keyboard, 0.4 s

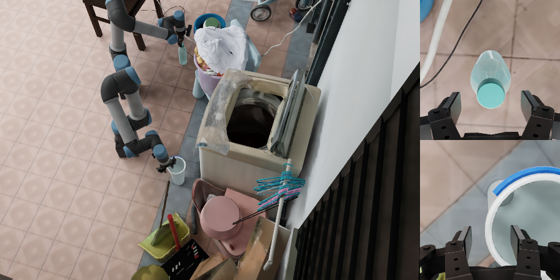R -269 2413 1034, 8 100 4, 82 -9 56, 40. L -221 2451 2101, 0 100 0, -19 0 -98, 60. Camera 2698, 0 89 46, 100 0 0

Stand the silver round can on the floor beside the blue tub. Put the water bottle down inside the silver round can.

R> a1 f14 x19 L> a1 f13 x19
